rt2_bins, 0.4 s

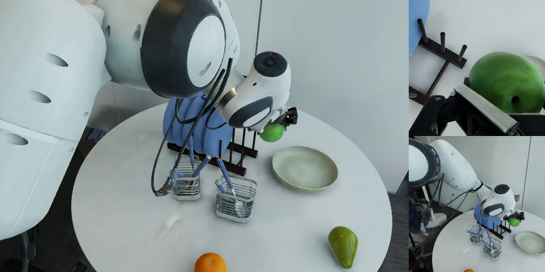R 790 -126 164, 54 2 -84, 37 -90 22, 77. Camera 10 -251 710, 73 33 -60, 41 -91 0

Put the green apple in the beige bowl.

0 148 101 112 131 122 111 148
